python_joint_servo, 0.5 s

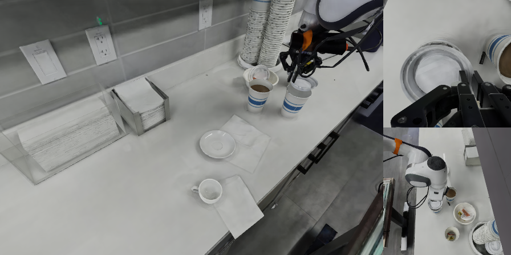R joints -22 -1 14 -125 -1 124 49, 524 -75 159, -1 0 -100, 83 55 0, 11. Camera 271 598 574, 52 -44 -73, -64 -77 1
arm.servo_j([-0.383, -0.016, 0.240, -2.182, -0.012, 2.171, 0.863])
arm.gripper.move(0.011)

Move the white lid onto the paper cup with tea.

arm.servo_j([-0.339, 0.058, 0.261, -2.082, -0.035, 2.142, 0.801])
arm.gripper.move(0.000)
